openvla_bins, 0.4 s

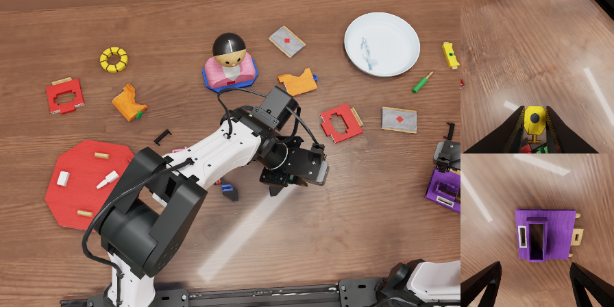R 477 66 789, 2 33 95, 44 -85 28, 68. L 153 52 811, 66 45 60, -37 89 -27, 21. Camera 850, -2 -33 -94

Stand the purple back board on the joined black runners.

128 128 128 128 128 128 188 151 109 142 130 131 135 0
